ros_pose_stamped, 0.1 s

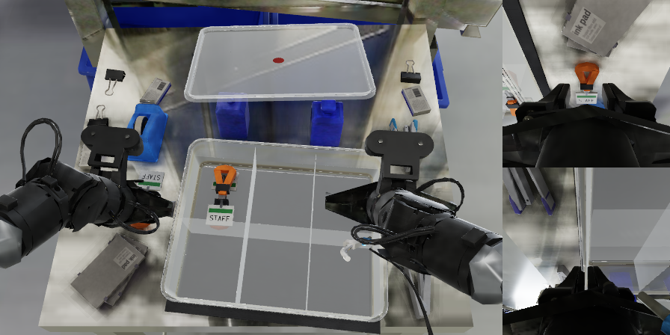R 316 -153 66, 56 -4 -82, 7 100 0, 3. L 307 205 45, 36 -3 -93, 9 100 0, 42. Camera 7 -14 705, 49 6 -87, 4 -100 -5
right_pose: {position: {x: 0.3164, y: -0.1532, z: 0.0665}, orientation: {x: 0.036, y: 0.955, z: -0.010, w: 0.296}}
right_gripper: {position: 0.0028}
left_pose: {position: {x: 0.3067, y: 0.2055, z: 0.0450}, orientation: {x: 0.046, y: 0.982, z: -0.006, w: 0.183}}
left_gripper: {position: 0.0423}

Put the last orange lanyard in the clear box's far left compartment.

right_pose: {position: {x: 0.3164, y: -0.1531, z: 0.0663}, orientation: {x: 0.036, y: 0.954, z: -0.010, w: 0.296}}
right_gripper: {position: 0.0000}
left_pose: {position: {x: 0.3076, y: 0.2052, z: 0.0419}, orientation: {x: 0.041, y: 0.983, z: -0.005, w: 0.180}}
left_gripper: {position: 0.0436}
